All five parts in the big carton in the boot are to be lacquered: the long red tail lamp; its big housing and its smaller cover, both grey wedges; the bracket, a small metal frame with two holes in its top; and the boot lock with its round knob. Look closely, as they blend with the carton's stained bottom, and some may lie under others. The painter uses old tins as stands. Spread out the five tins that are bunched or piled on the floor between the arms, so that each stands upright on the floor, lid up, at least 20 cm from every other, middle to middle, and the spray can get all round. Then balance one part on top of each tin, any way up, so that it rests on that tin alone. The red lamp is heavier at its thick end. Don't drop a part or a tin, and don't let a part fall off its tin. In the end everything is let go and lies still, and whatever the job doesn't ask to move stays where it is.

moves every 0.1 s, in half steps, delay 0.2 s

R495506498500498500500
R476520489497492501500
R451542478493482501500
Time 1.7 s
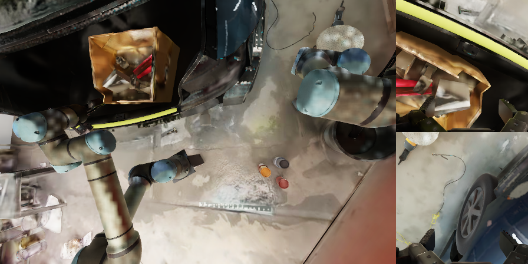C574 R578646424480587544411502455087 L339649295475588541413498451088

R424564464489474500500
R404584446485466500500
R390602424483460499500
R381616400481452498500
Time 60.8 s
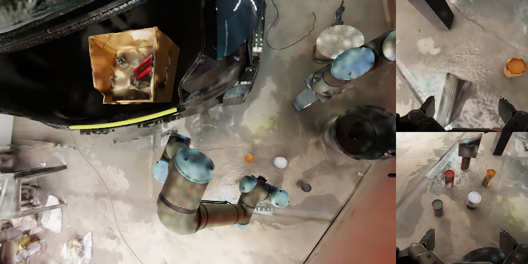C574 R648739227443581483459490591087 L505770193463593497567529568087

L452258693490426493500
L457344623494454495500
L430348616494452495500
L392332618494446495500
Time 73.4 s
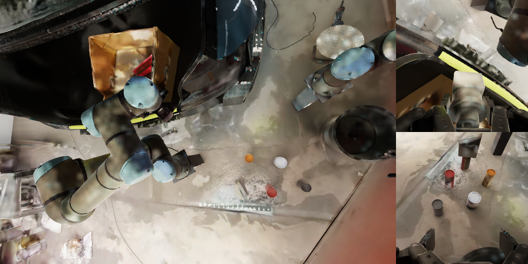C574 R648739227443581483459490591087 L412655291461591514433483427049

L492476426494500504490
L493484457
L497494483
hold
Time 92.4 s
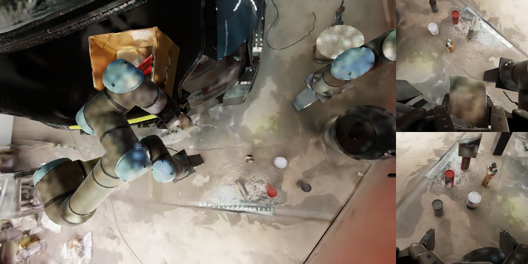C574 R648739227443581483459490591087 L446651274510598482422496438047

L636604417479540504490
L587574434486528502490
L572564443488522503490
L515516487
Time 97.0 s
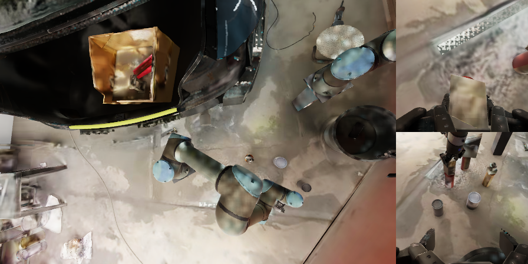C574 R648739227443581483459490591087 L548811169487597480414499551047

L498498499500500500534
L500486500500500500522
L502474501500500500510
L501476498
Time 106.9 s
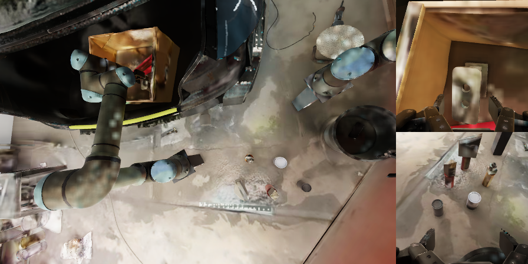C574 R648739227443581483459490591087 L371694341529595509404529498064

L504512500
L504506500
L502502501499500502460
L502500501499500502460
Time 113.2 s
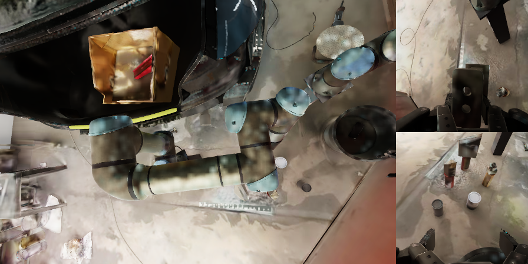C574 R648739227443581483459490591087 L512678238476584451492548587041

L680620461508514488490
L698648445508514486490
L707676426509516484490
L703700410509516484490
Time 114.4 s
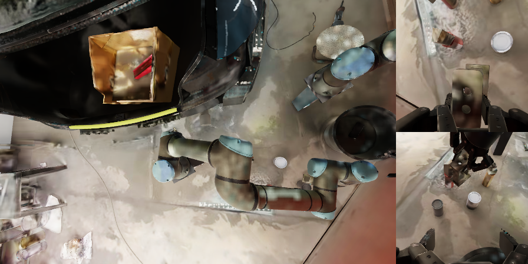C574 R648739227443581483459490591087 L594761201488594467525534590041

L526664417502510490490
L512624440501506492490
L506578463500504496490
L500534485
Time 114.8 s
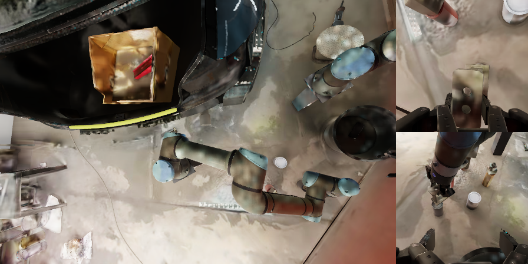C574 R648739227443581483459490591087 L604797182495595470534530589041

L502510496
hold
hold
hold
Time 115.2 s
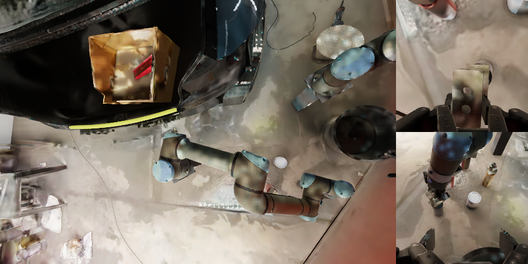C574 R648739227443581483459490591087 L605807177496595470537529588041

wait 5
L496508500
L494516499500502500490
L494516499
L496516498
L500514500
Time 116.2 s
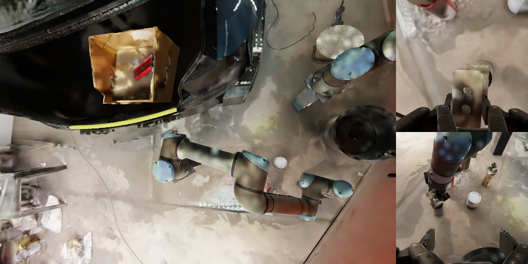C574 R648739227443581483459490591087 L604809177496595470537529588041

L500516500
L502514501
L502508501
L500506500
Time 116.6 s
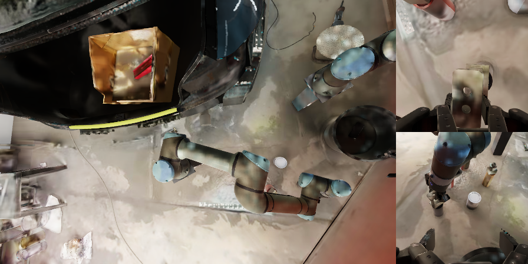C574 R648739227443581483459490591087 L604811177496595470537529588041

L500500500501500498540
L500500500500500500540
L500500500502500501540
L503496499500500500540
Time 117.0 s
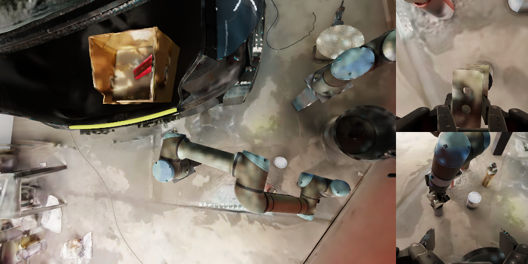C574 R648739227443581483459490591087 L604813177496595470537529588044

L500490504500500500528
L501478507500500500517
L504476506500500500505
L505474509
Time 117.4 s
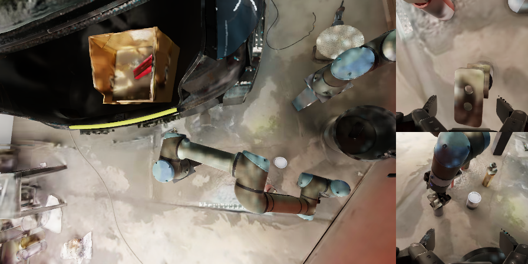C574 R648739227443581483459490591087 L604812177496595471537529588085

L505472509
L505474509
L504486506
L503496503
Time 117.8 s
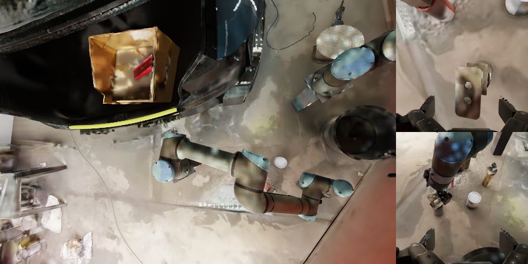C574 R648739227443581483459490591087 L604808178496595471538529588087

L502496501
L502496501
hold
hold
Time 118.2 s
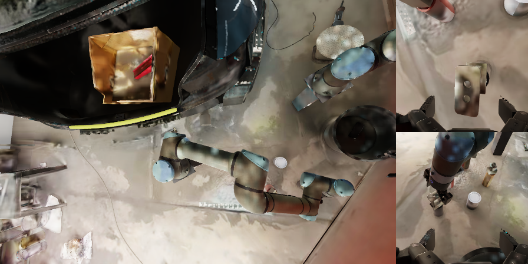C574 R648739227443581483459490591087 L604807179496595471537529588087

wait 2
L499492506
L500468524501496503500
L497430549504492506500
L493392578505488509500
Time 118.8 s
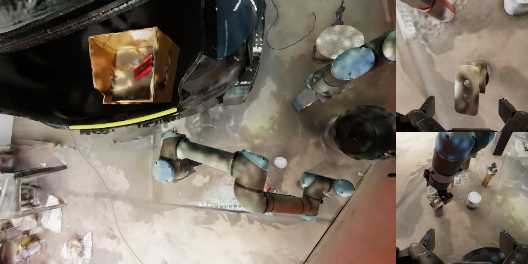C574 R648739227443581483459490591087 L604805179496595471537529588087

L482358604505484513500
L467330626506480516500
L446304644507476519500
L420284659507474519500
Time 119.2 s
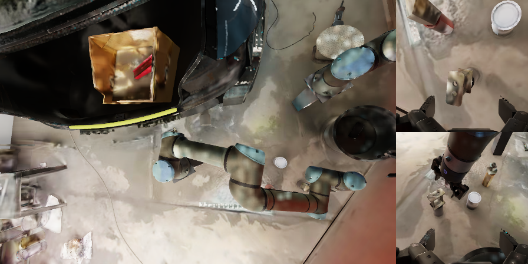C574 R648739227443581483459490591087 L602785194492596473528529592087

L391268668506472520500
L358262669505470522500
L401348607504480515500
L380350601503480517500
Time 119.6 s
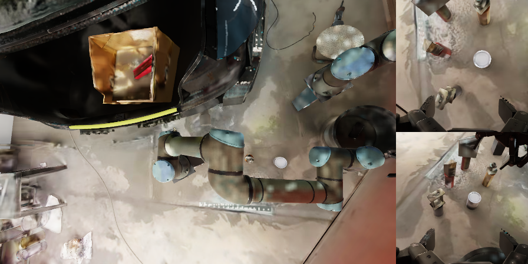C574 R648739227443581483459490591087 L586745223484595475509527596087

L341332610504476520500
L358352596503480517500
L344360583504480515500
L308350580502478521500
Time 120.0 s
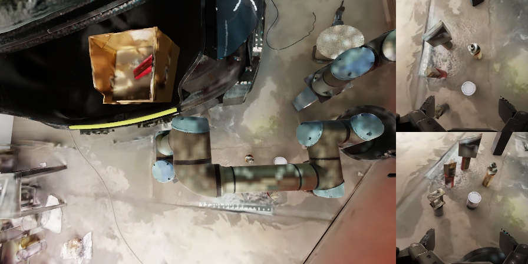C574 R648739227443581483459490591087 L561713245476594474491525597087

L333368569502480516500
L329382552502480516500
L298382545503478519500
L320394539502482516500
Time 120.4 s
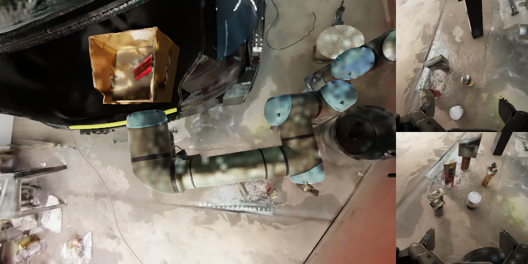C574 R648739227443581483459490591087 L531689257470591472477522595087

L330410522501484513500
L311414511500482515500
L251392506500476520500
L280414493500480520500
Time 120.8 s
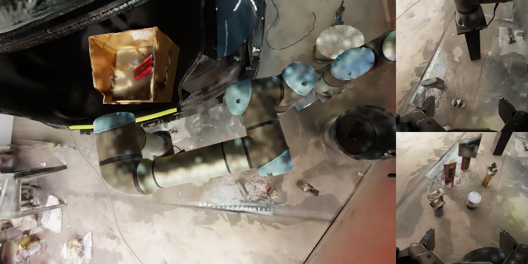C574 R648739227443581483459490591087 L497670263464588469464518592087

L311434485499482517500
L346452481501486513500
L387468482500488509500
L433482487499494506500
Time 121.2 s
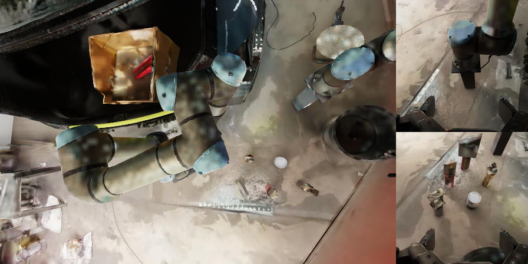C574 R648739227443581483459490591087 L458654262459583463450513586087

L474494495
L494500499
hold
hold
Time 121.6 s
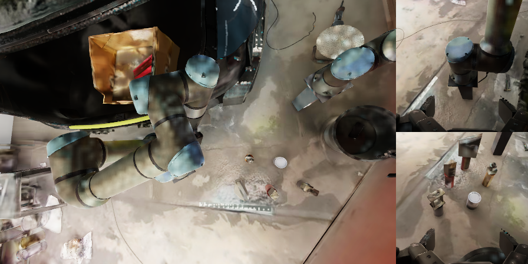C574 R648739227443581483459490591087 L446651260457582461447512584087

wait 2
L499502502502496501500
L491506509504484500500
L479510521507468499500
L466512531511450500500
L454516539513434501500
L443520544516420503500
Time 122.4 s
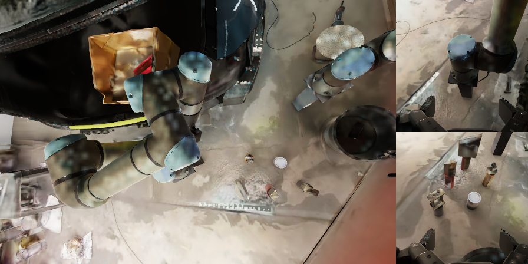C574 R648739227443581483459490591087 L444652262461583460439510579087

L432524548515410505500
L423524549515400507500
L414526545513392506500
L408526539513388506500
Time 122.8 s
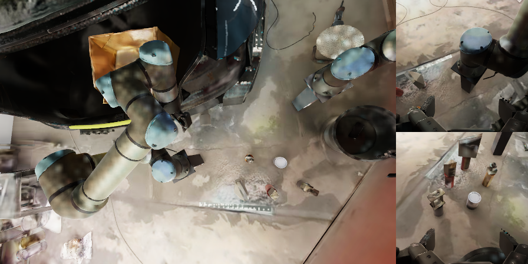C574 R648739227443581483459490591087 L432656271484587453406502535087

L401526534510384507500
L399524529507382508500
L399522520506384507500
L400522512504388506500
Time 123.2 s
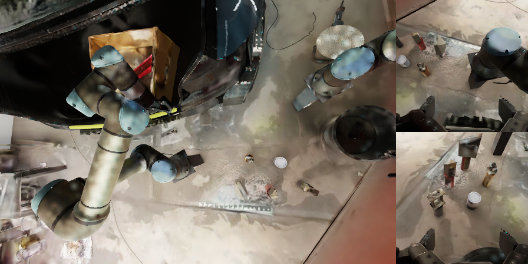C574 R648739227443581483459490591087 L415661278513590459407497464087

L404520505501394503500
L411518497499402502500
L420514492500412500500
L432512491500424500500
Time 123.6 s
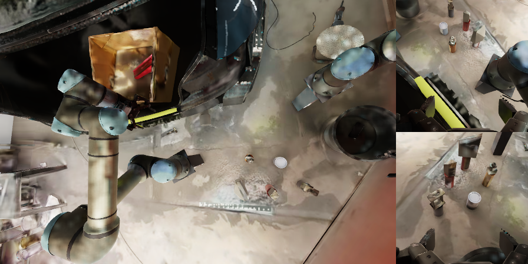C574 R648739227443581483459490591087 L397665280534592478453496412087

L443510490501436498500
L458508490499454497500
L475504493499472497500
L490502498500488500500
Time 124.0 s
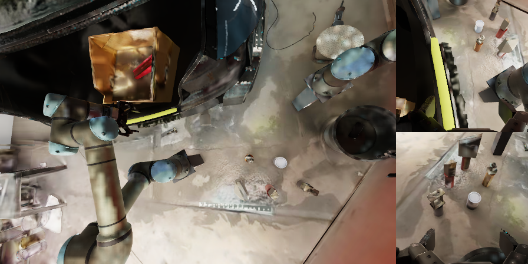C574 R648739227443581483459490591087 L385667278540591496498496400087

hold
hold
hold
hold
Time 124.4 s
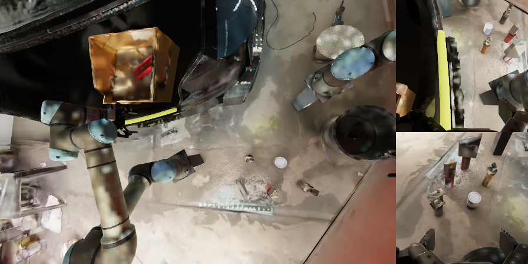C574 R648739227443581483459490591087 L382667278541591499507496400087

L498500514
L490500551500496500500
L481504605500490500500
L470512658502484501500
L463530698502482501500
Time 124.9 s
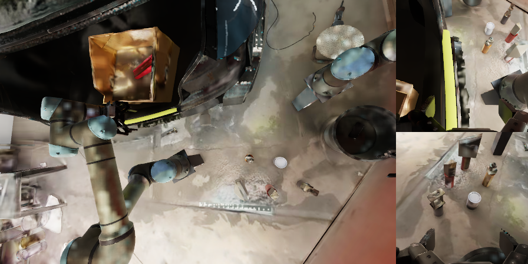C574 R648739227443581483459490591087 L381668283541591500509496400087

L457550726503480499500
L453574740503478499500
L454596738503476499500
L456614724503478499500
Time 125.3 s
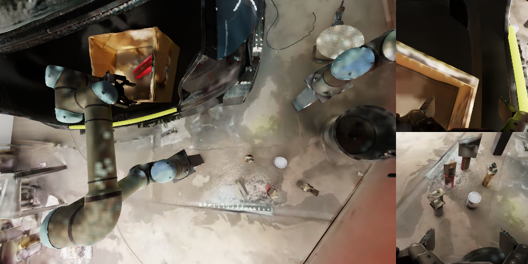C574 R648739227443581483459490591087 L374674320540591506520497402087

L461624698501480498500
L468618663501484498500
L475600623501486498500
L484564574503492499500
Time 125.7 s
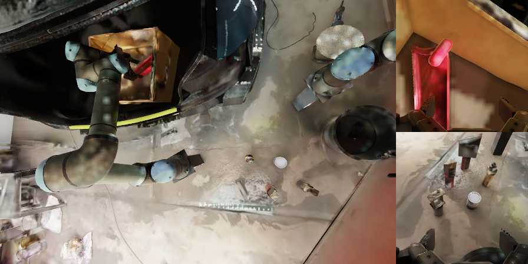C574 R648739227443581483459490591087 L367695360540591512533498406087

L492530532
L497506507
hold
hold
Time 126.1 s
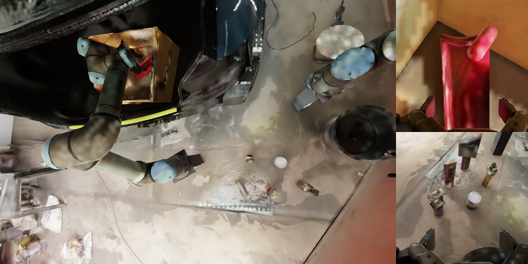C574 R648739227443581483459490591087 L364706372539591515537499407087

hold
L505508504
L513516506
L519524506
L519526506
L512516503
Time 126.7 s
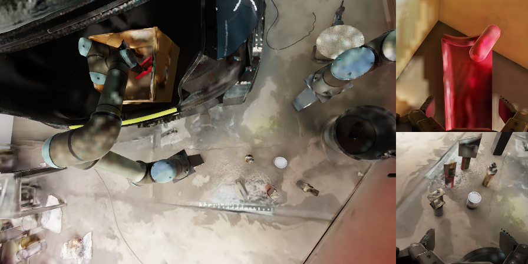C574 R648739227443581483459490591087 L365707373539591516538500407087

L512516503
L512516503
L514516504
L510514502
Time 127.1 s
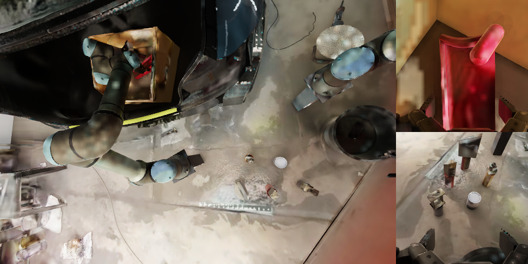C574 R648739227443581483459490591087 L367710374540591516538499407087

L510512502
L506510501
L504506500
L503502499497500501460
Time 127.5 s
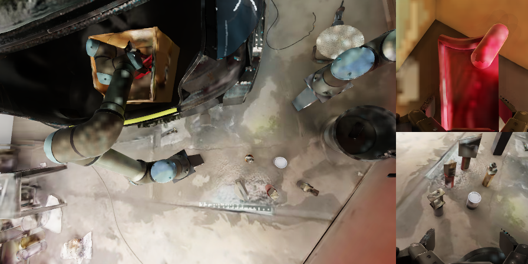C574 R648739227443581483459490591087 L369712375540591516538499407087

L503502499498500499460
L503500499498500499460
L502498501500500500460
L500498500500500500460
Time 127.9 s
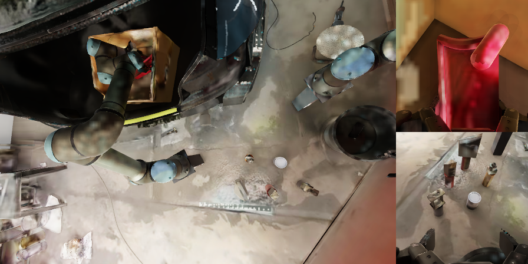C574 R648739227443581483459490591087 L369713375539591515538499407071

L498496499500500500460
L494490499500500500460
L487482501
L482476501
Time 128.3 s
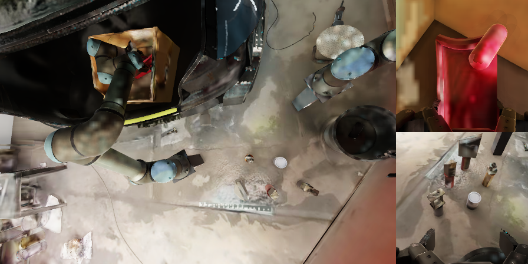C574 R648739227443581483459490591087 L370713375540591515538499407067

L479474502
L482476501
L481476503
L489482500
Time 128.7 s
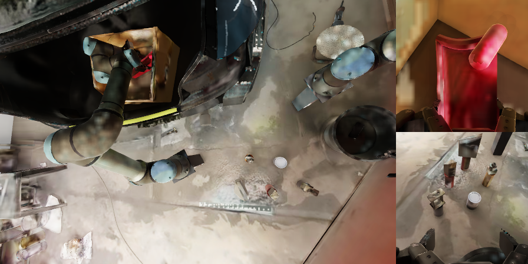C574 R648739227443581483459490591087 L367710375540591514538498407067

L494488499
L500494500
L500496500
L500496500
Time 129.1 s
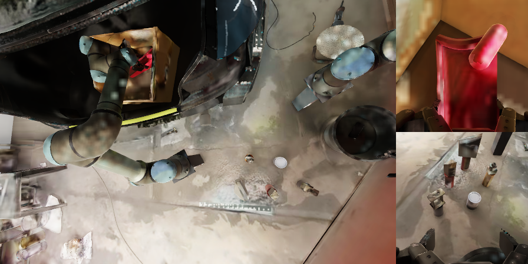C574 R648739227443581483459490591087 L365708375540591515538498407067

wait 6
L497490492
L492464470501498498490
L482428437503494497490
L475398399503492497490
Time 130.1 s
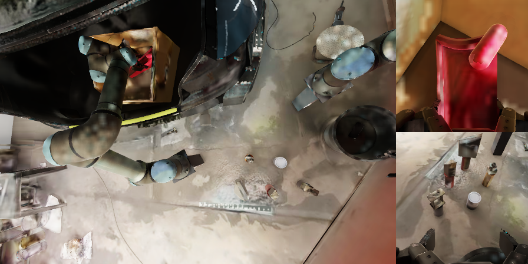C574 R648739227443581483459490591087 L365706374540591515538499408067

L473376365506488496490
L477364336506488496490
L487364314507486494490
L499374298507486494490
